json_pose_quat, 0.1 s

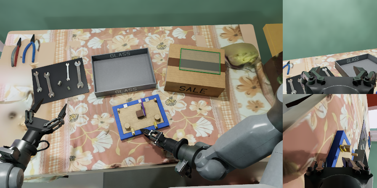R 332 6 27, 49 68 -54, 32 44 84, 42. L 412 327 201, 93 -26 -26, -27 -96 -1, 89. Camera 117 26 916, 41 -1 -91, -4 -100 0
{"right": {"position": [0.332, 0.006, 0.027], "rotation": [0.148, 0.271, 0.834, 0.457], "gripper": 0.042}, "left": {"position": [0.412, 0.327, 0.201], "rotation": [0.082, 0.785, -0.111, 0.604], "gripper": 0.089}}

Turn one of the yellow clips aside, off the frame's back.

{"right": {"position": [0.322, -0.004, 0.029], "rotation": [0.146, 0.270, 0.839, 0.449]}}
